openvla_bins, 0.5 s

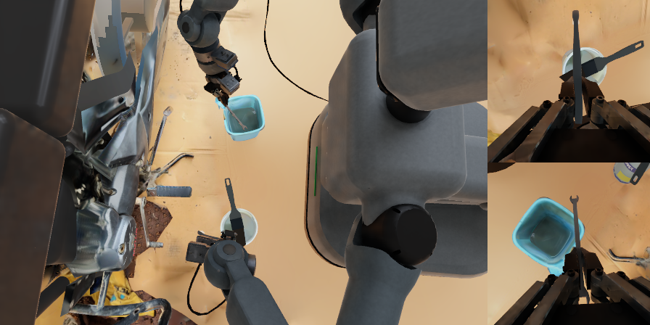R -58 -186 1199, 17 53 83, -66 69 -30, 6. L -49 226 1075, -5 5 100, 17 -98 6, 10. Camera 1383, 0 -22 -98

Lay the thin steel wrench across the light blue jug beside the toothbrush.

145 122 159 86 191 194 0 128 128 128 128 128 128 0
